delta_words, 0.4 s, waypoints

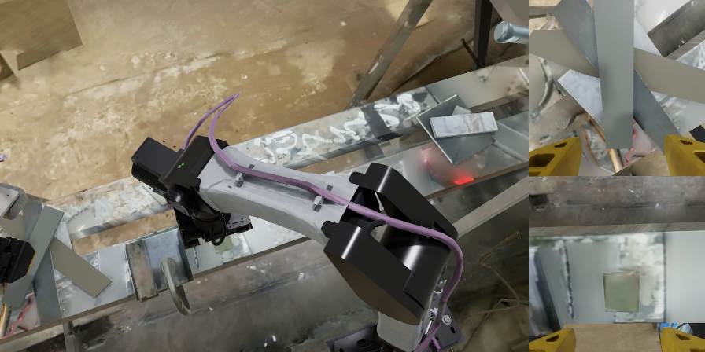R -79 743 211, -1 100 -1, 95 1 32, 53. L -394 698 160, 4 99 15, 96 0 -27, 53. Camera 804, 0 92 38, 100 0 0

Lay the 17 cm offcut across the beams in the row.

R right 1 down 10 tipright 1 close 1 L left 2 down 8 away 4 tipaway 1 open 1
